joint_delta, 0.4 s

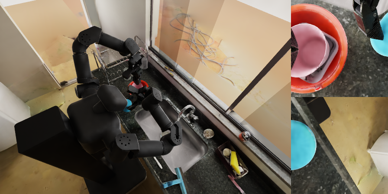R joints -68 -21 68 -122 -19 42 78, 216 129 233, -49 44 -75, 61 79 6, 66. L joints 14 149 12 -114 23 -36 -49, 370 227 288, 1 -1 -100, -34 94 -1, 0. Camera -12 -460 1181, 33 49 -81, 83 -56 0

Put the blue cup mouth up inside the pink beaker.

R596444410524394310456460
